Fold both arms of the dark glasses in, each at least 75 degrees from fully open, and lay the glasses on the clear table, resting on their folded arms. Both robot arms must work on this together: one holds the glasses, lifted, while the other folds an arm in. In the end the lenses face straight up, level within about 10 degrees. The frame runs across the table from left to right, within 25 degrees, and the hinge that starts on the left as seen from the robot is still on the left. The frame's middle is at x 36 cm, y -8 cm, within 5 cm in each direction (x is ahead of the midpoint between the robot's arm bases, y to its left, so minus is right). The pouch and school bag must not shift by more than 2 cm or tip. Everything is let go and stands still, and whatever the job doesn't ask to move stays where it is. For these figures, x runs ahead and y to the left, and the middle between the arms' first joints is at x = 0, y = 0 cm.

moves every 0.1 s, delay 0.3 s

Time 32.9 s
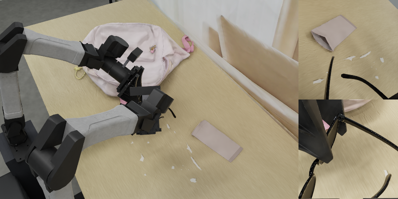C547 R494710418495569573600499508000 L491707439579548461482457412057

R507489523499504500500
R515482520499503501500
R522479524
R524480530
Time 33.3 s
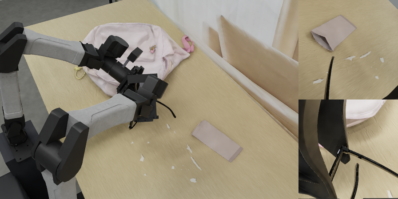C547 R494708427496569573600500506000 L491707439579548461482457412057

R522487529
R519496531
R518502534
R516505537
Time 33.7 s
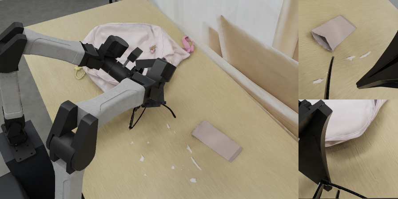C547 R501700436496568573600499506000 L491707439579548461482457412057

R511513537
R507518538498502501500
R499517527498502501500
R492523517498502501500
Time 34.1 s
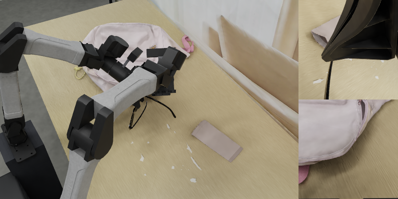C547 R509699446496568573600499506000 L491707439579548461482457412057

R490526510
R488525494498502501500
R480528474494502503500
R476516461495502503500
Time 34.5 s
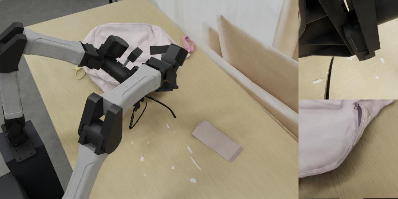C547 R511703455497567574600498506000 L491707439579548461482457412057

R478492459
R481482467503501498500
R480484467503501498500
R477491465
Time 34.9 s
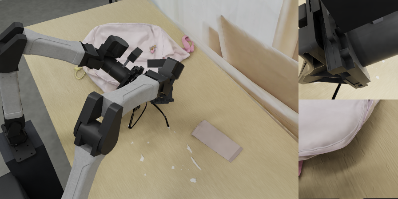C547 R504714446495571570600502505000 L491707439579548461483457411057

R472495463
R471494466
R477494469
R481495471
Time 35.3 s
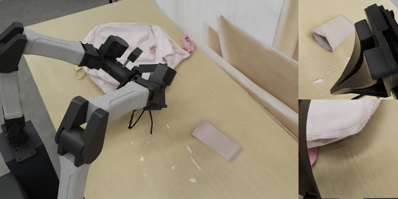C547 R499711436496570571600501505000 L491707439579548461483457411057

R490490468
R497484463
R503473455
R504465450
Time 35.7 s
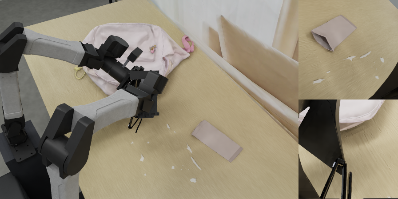C547 R494709428496570572600501504000 L491707439579548461483457412057

R505461451502498498500
R507457455504497496500
R506464476505496494500
R503473492506496493500
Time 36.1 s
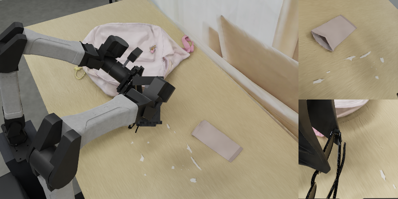C547 R496701410496572569600505501000 L491707439579548461483457412057

R497484501504496495500
R495491501503497498500
R496492500502498498500
R496492500502499498500
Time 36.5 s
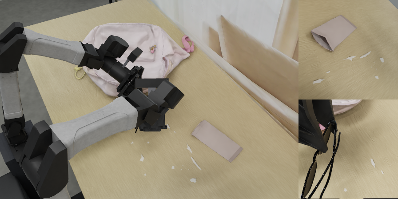C547 R499695404497570571600502503000 L491707439579548461482457412057

R497492500
R497494500
R497497500
hold
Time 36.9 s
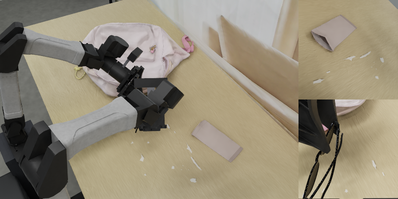C547 R498693404496569572600501504000 L491707439579548461482457412057

hold
hold
hold
hold
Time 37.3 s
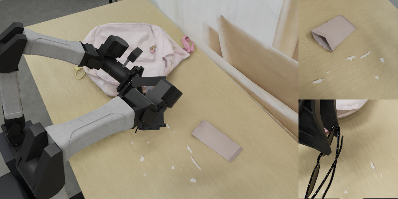C547 R498692404497569572600500504000 L491707439579548461482457412057

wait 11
R503498485499505501500 L500504497498496505490
R506494471499510501500 L500508494497492511490
R506494471499510501500 L500508495497491511490
R509494466498512501500 L504508495498489513490
R509498463497513502500 L505509495498487515490
R509500467497512502500 L505510497498487513490
R510498465497513501500 L505514497498486514490
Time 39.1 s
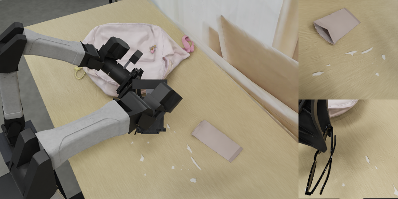C547 R499688396503568573600500496000 L490709437576554464492453412057

R509498462497514502500 L503518497497485517490
R509499467497512501500 L503517498498487515490
R510498466497513501500 L504516497498486515490
R509498463496513502500 L504516496498485517490
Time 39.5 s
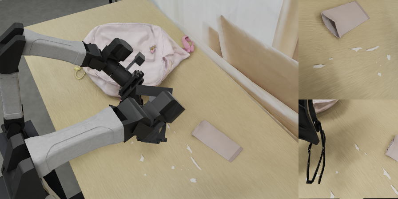C547 R501685385512570571598502482000 L490710435571563470507450414057

R509498467497512502500 L504514497498487514490
R509498481498507499500 L504515496498486515490
R507497492499503498500 L503517495498484518490
R505498496 L504519493498482520490
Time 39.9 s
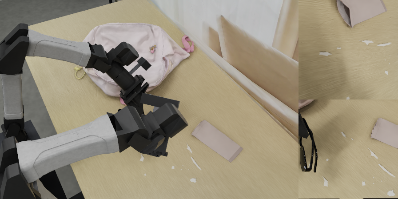C547 R503684374519572567595504468000 L490713432565572475523450417057

R506499496 L505519492498482520490
R506498496 L504520493498481520490
R506499496 L504519494498481520490
R505498497 L504519494498481520490
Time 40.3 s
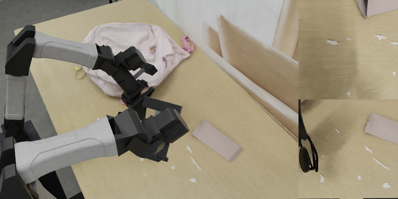C547 R503684373520572566594504467000 L490716430554581479541452422057

R504498499 L504519493498481520490
R503498500 L504519493498481520490
R503498500 L504519492498481520490
R502499500 L504520492499482518490
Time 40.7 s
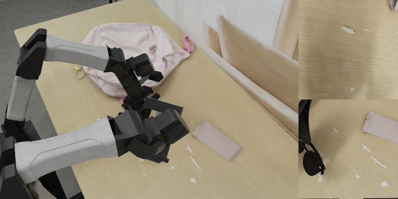C547 R504684372522572566594503465000 L489721426536592483564462434057

L504520492499484516490
L502516495500488512490
L502515497501491509490
L501514498501493507490
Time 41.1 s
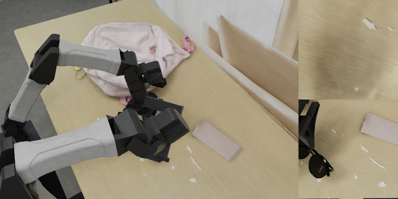C547 R505683372523572566594502465000 L490725423520596483580474446057

L501515498501495506490
L499517498502496506490
L498518498502498505490
L498518498502499504490
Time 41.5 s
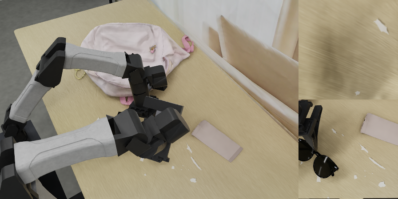C547 R505683372523572566594502466000 L490726423517597483585477452057

L498516499502499504517
L497515499502499504517
L496515498502499505514
L495515499502499505500
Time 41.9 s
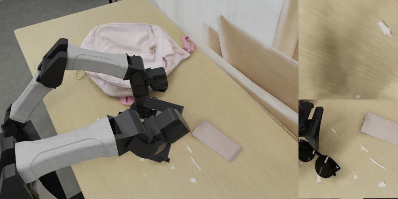C547 R505683372522572565594502466000 L491728423516597484586478454058

L496515499502499504500
L496515499502499504500
L495513499502499504500
L495510499501500504500
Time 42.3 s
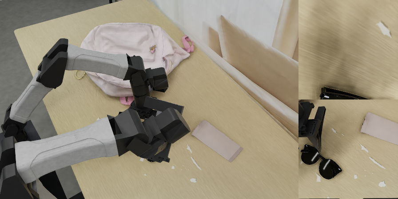C547 R505683372522572565594502466000 L491728423516597484586478454074

L495507500
L496504500
L497501500
L497500500
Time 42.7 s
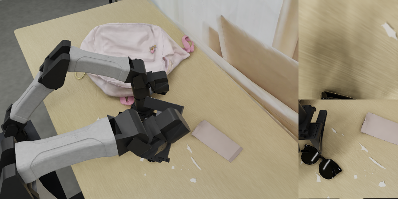C547 R505683372522572565594502466000 L491731422514598485587481454074

L498500500
hold
hold
L500488501
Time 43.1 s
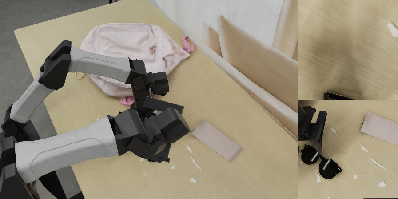C547 R505683372522572565594502466000 L490731422513598485587482454074

L501476502
L506464502500500497500
L514455502501500491500
L505452493502501488500
L493448485502502486500
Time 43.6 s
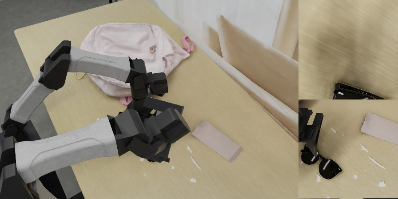C547 R505683372522572565594502466000 L487729422506599485588487454074

L481439476503502483500
L478435471503503479500
L486450480503501484500
L494468491502500490500
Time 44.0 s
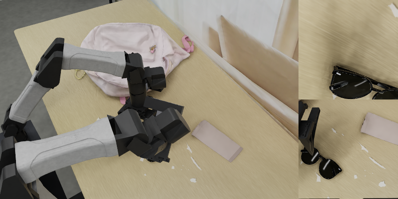C547 R505683372522572565594502466000 L485721419510598486587484453074

L501484499501498494500
L501491502501498496500
L503488503500499495500
L504486502500499495500
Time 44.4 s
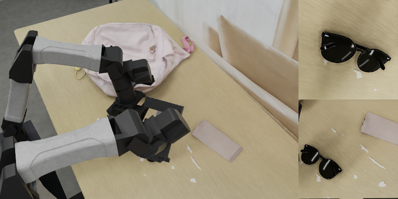C547 R505683372522572565594502466000 L480710412522597487582474449074

L503486501500499495500
L502487502500499496500
L502490502500500497500
L501495501
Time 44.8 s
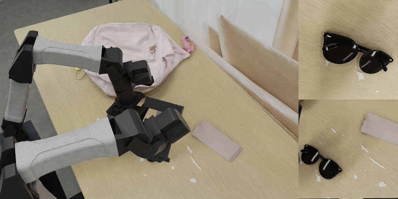C547 R505683372522572565594502466000 L480710412523596487582474450074

L501499501
L501499502
L501499502
L501499502
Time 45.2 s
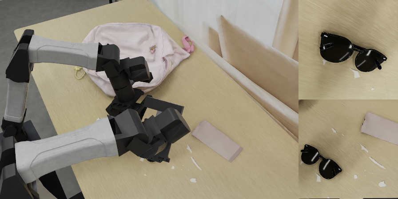C547 R505683372522572565594502466000 L480707412526596487582472450074

L501500501
hold
hold
L502499500
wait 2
L500502500
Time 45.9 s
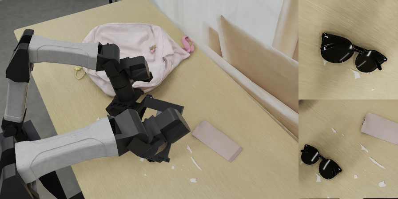C547 R505683372522572565594502466000 L480707412526596488582471450074

L500503500
L500503500
L500502500
L500503500
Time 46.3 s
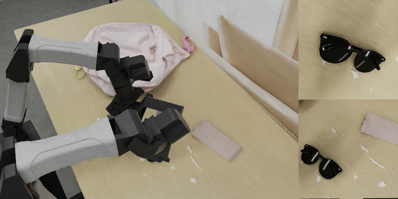C547 R505683372522572565594502466000 L481706412526596488582471450074

L500502500
L500502500
L500502500
L500502500
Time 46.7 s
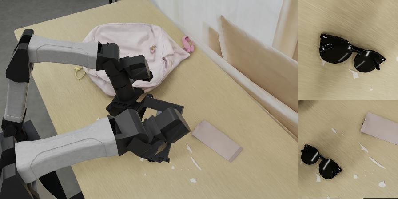C547 R505683372522572565594502466000 L481706412526596488582471450074

L500502500
L500502500
L500502500
L500502500
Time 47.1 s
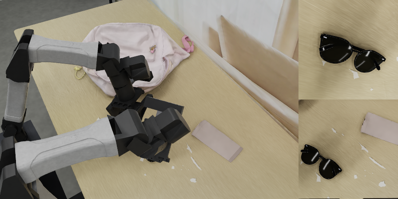C547 R505683372522572565594502466000 L481706412526596488582471450074

done
